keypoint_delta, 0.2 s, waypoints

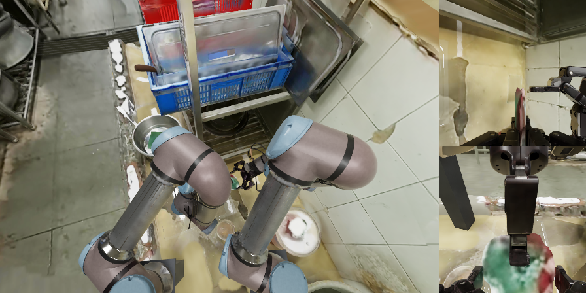R 112 1018 301, -66 71 -24, -34 1 94, 87. L 89 1012 292, 67 70 24, 66 -71 24, 8. Camera 1427, 3 89 45, 100 -3 0

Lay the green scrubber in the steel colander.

R526428510503501497500500506 L500500500495505498505494502
